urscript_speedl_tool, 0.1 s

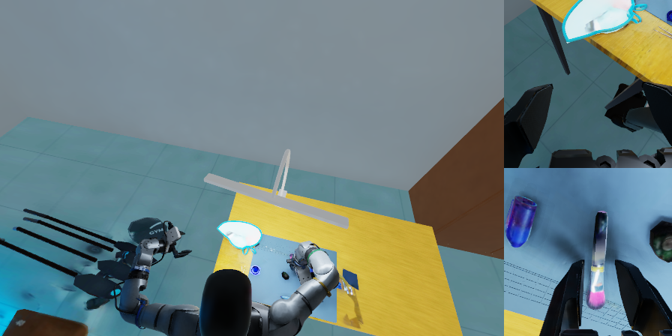R 212 1062 286, 0 100 -1, -97 0 -25, 28. L -262 946 350, 67 64 37, 50 -2 -87, 82. Camera 1079, 1 78 62, 100 -2 0

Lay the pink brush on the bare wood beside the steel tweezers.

speedl(in_tool([0.000, 0.000, 0.000, 0.00, 0.00, 0.00]), a=5) # right
rq_move(169) # right
speedl(in_tool([0.000, 0.000, 0.000, 0.00, 0.00, 0.00]), a=5) # left
rq_move(0) # left
